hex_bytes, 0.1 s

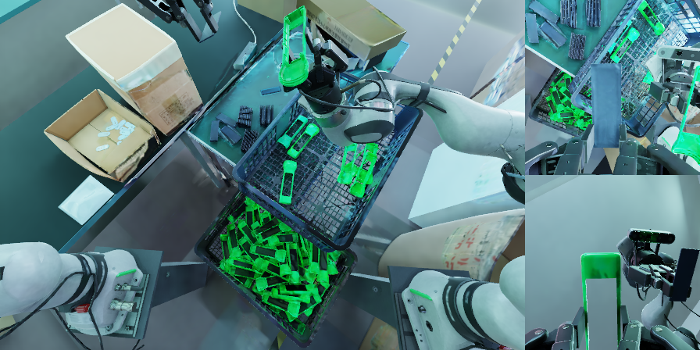R 50 263 363, -51 -86 4, -86 51 5, 40. L -110 234 368, 38 91 -18, 92 -38 3, 30. Camera 731, -4 93 37, 100 4 0

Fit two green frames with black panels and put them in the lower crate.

80180D80C81E804801FFB7B08E67CF7DE7E0840FFB
